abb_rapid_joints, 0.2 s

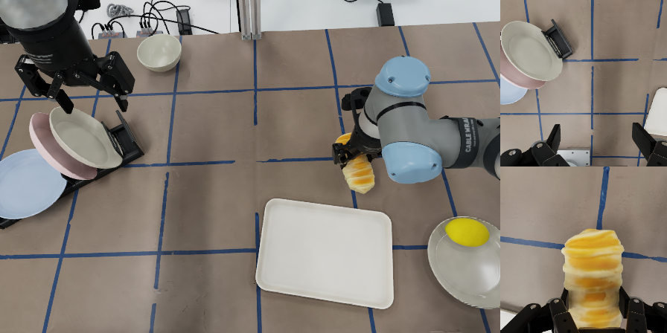R joints 90 -74 116 -132 -90 -8, 510 -245 62, 0 0 -100, 13 -99 0, 60. L joints -89 -93 -84 -99 91 0, 491 253 349, -11 2 -99, 0 -100 -2, 88. Camera 173 -15 785, 42 3 -91, -2 -100 -4
T_ROB_R: MoveAbsJ [89.5,-74.2,115.7,-131.9,-90.0,-8.4], vmax, fine, tool0;
T_ROB_R: g_MoveTo 59.8;
T_ROB_L: MoveAbsJ [-89.0,-93.3,-84.1,-99.0,90.8,0.1], vmax, fine, tool0;
T_ROB_L: g_MoveTo 88.2;

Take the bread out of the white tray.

T_ROB_R: MoveAbsJ [88.5,-68.6,116.1,-137.9,-90.0,-10.3], vmax, fine, tool0;
T_ROB_R: g_MoveTo 20.2;
